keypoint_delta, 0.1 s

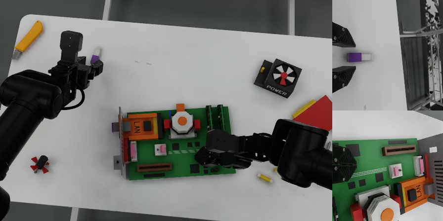R 98 1128 224, -57 82 5, 10 0 100, 0. L -227 1117 511, 14 77 62, 97 0 -23, 36. Camera 1158, 0 95 31, 100 0 0

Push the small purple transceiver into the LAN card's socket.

R506511491505503496505504496 L501499501504500499495500502
